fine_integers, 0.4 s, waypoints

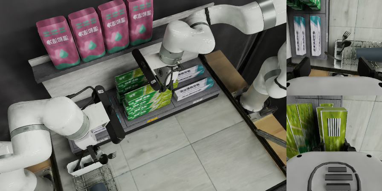R 126 -65 279, -1 15 -99, -100 -4 0, 35. L 5 256 331, 15 -10 -98, -99 -5 -14, 89. Camera -322 210 1070, 47 -21 -86, -40 -92 1
12580,-6550,27882,-21947,20997,1613,3484,450,25572,33096,-22399,21397,-2710,8880

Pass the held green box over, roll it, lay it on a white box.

6000,-4678,35773,-19745,25258,6485,2404,-278,15015,39094,-20768,19785,-8425,8880
